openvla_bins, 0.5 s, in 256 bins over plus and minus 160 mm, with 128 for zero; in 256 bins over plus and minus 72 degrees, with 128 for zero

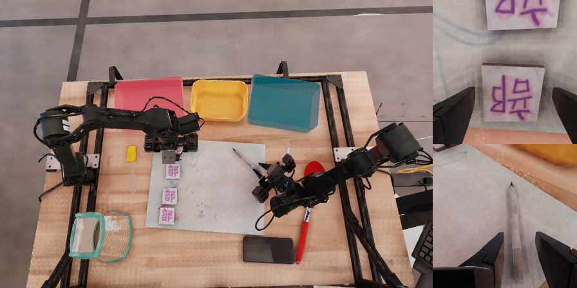R 145 85 957, -61 -40 68, 69 -69 21, 23. L -148 18 998, 3 33 94, -100 1 3, 64. Camera 972, -2 -33 -94

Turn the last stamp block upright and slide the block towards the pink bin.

127 128 126 128 128 128 76 127 124 116 128 128 128 203
